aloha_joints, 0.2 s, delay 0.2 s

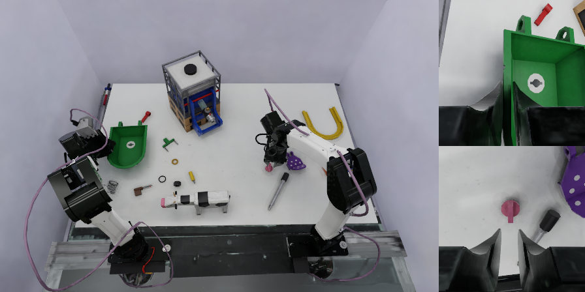R joints 24 102 70 -48 8 37, 302 -175 69, 24 -6 -97, -24 -97 0, 19. L joints 33 100 48 17 36 -1, 399 455 76, 88 -12 -47, 6 -93 36, 9. Camera -169 60 981, 52 -3 -86, -3 -100 2
[0.571, 1.740, 0.830, 0.289, 0.625, -0.023, 0.10, 0.426, 1.772, 1.226, -0.846, 0.143, 0.651, 0.21]

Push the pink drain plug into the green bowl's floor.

[0.571, 1.740, 0.830, 0.289, 0.625, -0.023, 0.00, 0.424, 1.779, 1.144, -0.728, 0.150, 0.630, 0.21]
